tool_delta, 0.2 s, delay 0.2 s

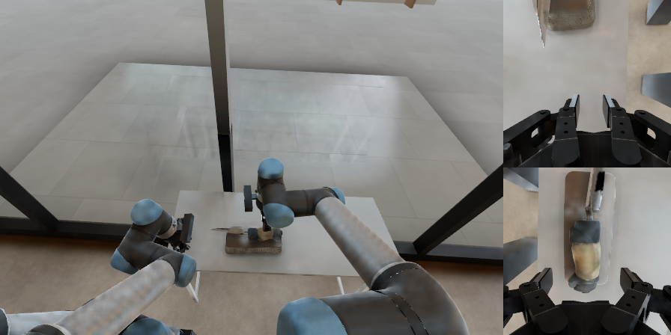R 68 801 477, -1 100 1, -8 -1 100, 76. L -223 868 414, 22 96 15, -1 15 -99, 28. Camera 1003, 2 73 68, 100 -3 0

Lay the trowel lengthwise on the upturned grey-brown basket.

R500499502500500500501 L500500500500500500501
